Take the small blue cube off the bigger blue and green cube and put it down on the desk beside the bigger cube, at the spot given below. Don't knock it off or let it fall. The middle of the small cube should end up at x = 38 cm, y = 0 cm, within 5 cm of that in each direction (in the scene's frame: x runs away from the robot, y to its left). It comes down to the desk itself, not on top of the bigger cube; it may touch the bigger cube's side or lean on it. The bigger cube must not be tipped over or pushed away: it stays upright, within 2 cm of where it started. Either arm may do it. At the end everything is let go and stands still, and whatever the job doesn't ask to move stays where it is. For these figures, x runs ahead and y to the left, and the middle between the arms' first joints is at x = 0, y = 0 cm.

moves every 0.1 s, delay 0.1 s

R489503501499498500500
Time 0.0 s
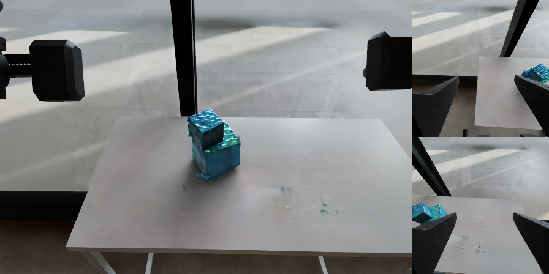C543 R569545332496563578600500505086 L442546326495563577600501505086

R477506502497495499500
R460511503495492498500
R452514504494490498500
R442518505493488498500
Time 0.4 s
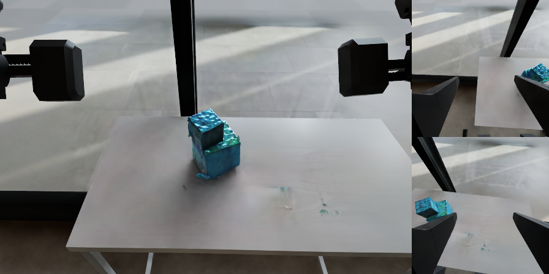C543 R559548333491566574599498513086 L442546326495563577600501505086

R438520506492488498500
R434523507492487497500
R433525509492486497500
R436528511492486497500
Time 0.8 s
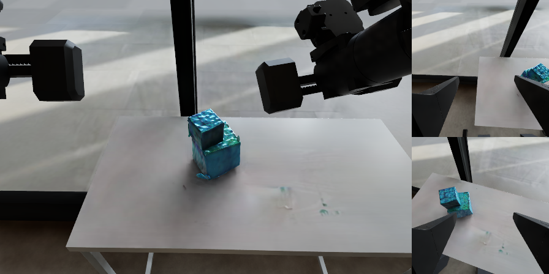C543 R534557336482575564595497531086 L442546326495563577600501505086

R439531512492487498500
R451531513493488498500
R459531515494489498500
R474525514495492499500
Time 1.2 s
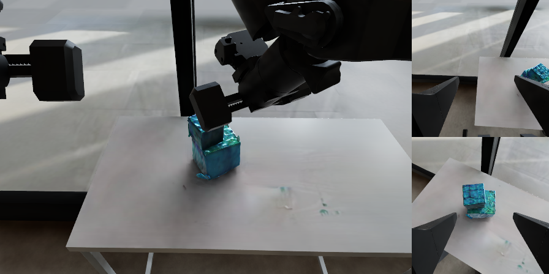C543 R512569341475582552588498547086 L442546326495563577600501505086

R485519510496495499500
R494509505
R497502502
hold
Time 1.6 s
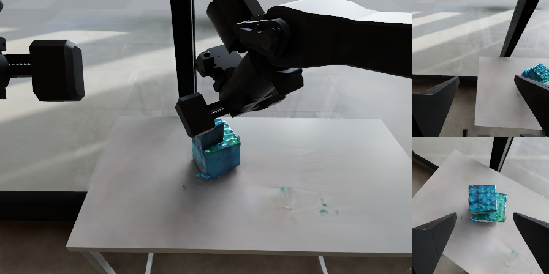C543 R507576344473584546585499552086 L442546326495563577600501505086

hold
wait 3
R497508504500499501500
R493515507
R490523510500498500500
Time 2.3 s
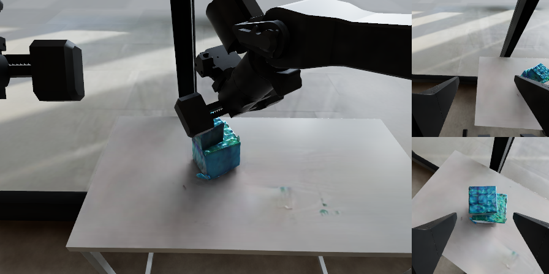C543 R506578345472584546585499553086 L442546326495563577600501505086

R488526513
R488527514
R489526514
R492519511501500500489
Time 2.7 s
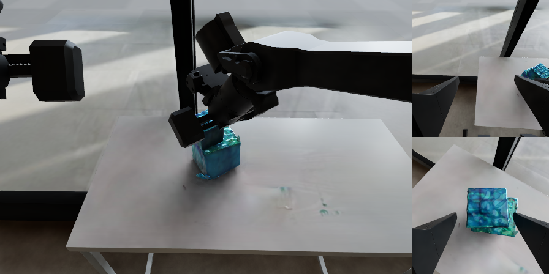C543 R502588350471584546584499554086 L442546326495563577600501505086

R494513508500500501489
R498506503500500500460
R499502501500500500460
R500500500500500500460
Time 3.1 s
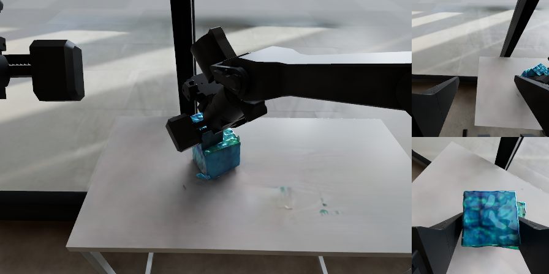C543 R500593352471584546584499554058 L442546326495563577600501505086

R500500500500500500460
R500500500500500500460
R500500500500500500460
hold
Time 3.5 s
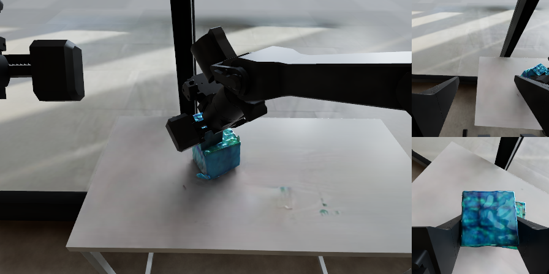C543 R500593352471584546584499554052 L442546326495563577600501505086

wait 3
R501489498
R501479495
R505476482500502501490
R510478469501504500490
R516492458500507500490
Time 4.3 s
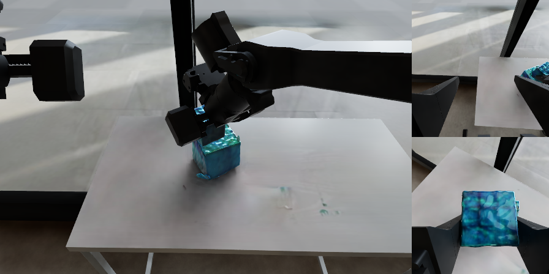C543 R501586348472584546585499553052 L442546326495563577600501505086

R517501453500508500490
R514524462500507500490
R510539474500507500490
R505550488500504500490
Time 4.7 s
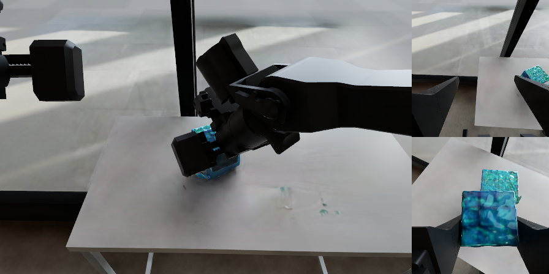C543 R507589332476584549589499545052 L442546326495563577600501505086

R502550496
R499544499
R499538500
R500526500
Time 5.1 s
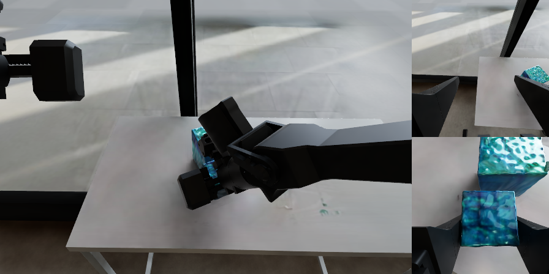C543 R508608330478584550591499542052 L442546326495563577600501505086

R500517500
R500507500
R500502500
hold
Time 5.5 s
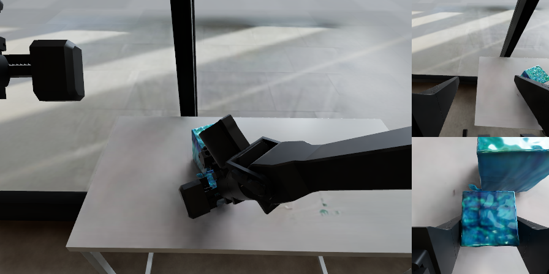C543 R508614330478584550591499542052 L442546326495563577600501505086

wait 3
R500502500
R499504499
R500505500
R501505500
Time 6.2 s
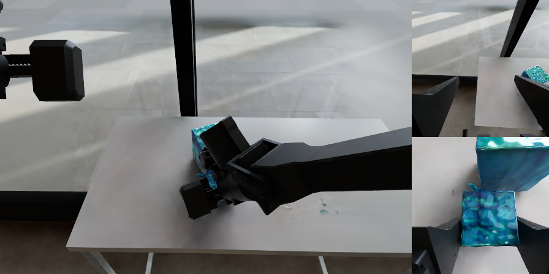C543 R508615330478583550591499542052 L442546326495563577600501505086

R500504500
R500505500
R501505500
R500500500
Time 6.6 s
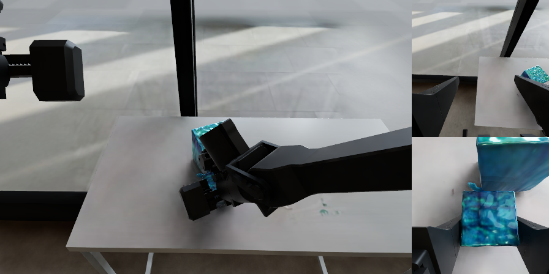C543 R508616330477583551591499542052 L442546326495563577600501505086

R500500500
hold
hold
hold
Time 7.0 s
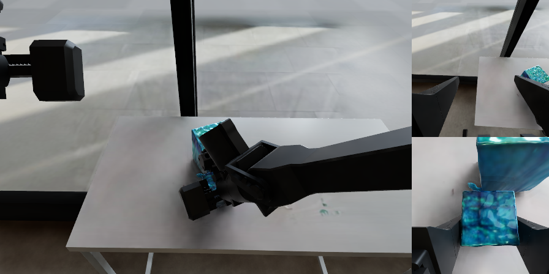C543 R508616330478583551591499542052 L442546326495563577600501505086

R500501500500500500535
R500501500500500500535
R500499500500500500533
R500498500500500500512
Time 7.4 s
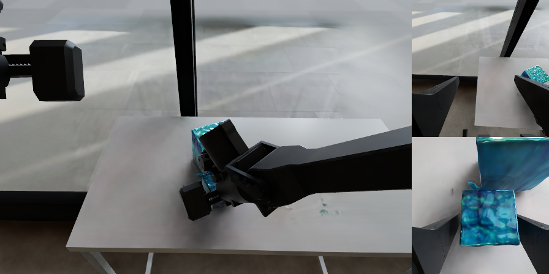C543 R508616330478583550591499542082 L442546326495563577600501505086

R501490498
R501483497
R503471495
R504463492
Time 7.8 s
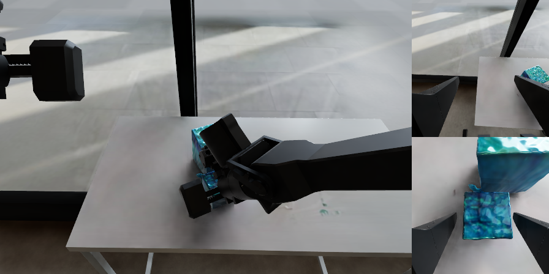C543 R508612329478584550591499542086 L442546326495563577600501505086

R505459490
R505459488
R505466489
R504472491
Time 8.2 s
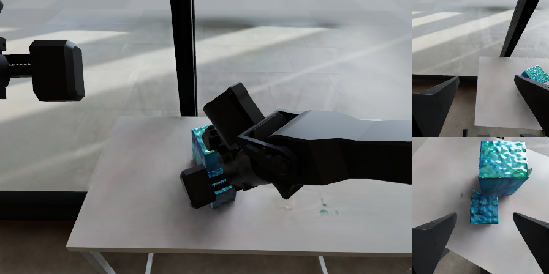C543 R510596325478583550590499543086 L442546326495563577600501505086

R502486496
R501495499
hold
hold
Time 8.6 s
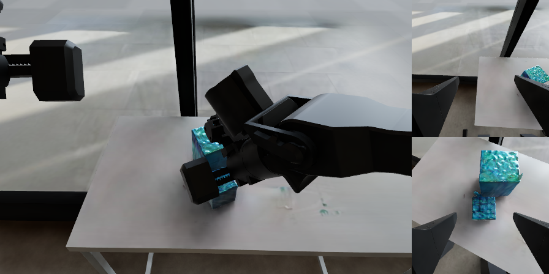C543 R511591323478583550590498543086 L442546326495563577600501505086

hold
hold
hold
hold
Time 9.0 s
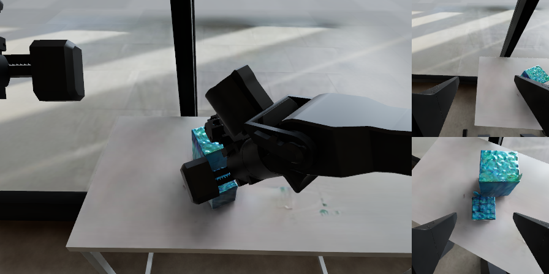C543 R511591324478583550590499543086 L442546326495563577600501505086

hold
hold
hold
hold
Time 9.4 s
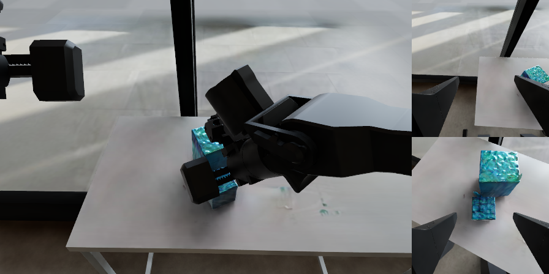C543 R511591324478583551590499543086 L442546326495563577600501505086

hold
hold
hold
hold
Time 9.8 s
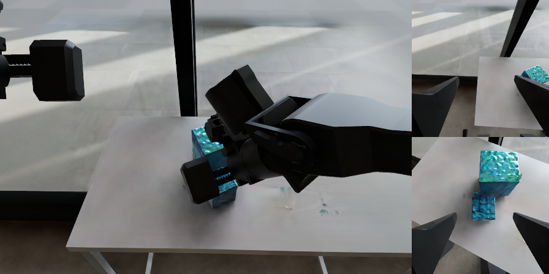C543 R511591324478583551590499543086 L442546326495563577600501505086

done
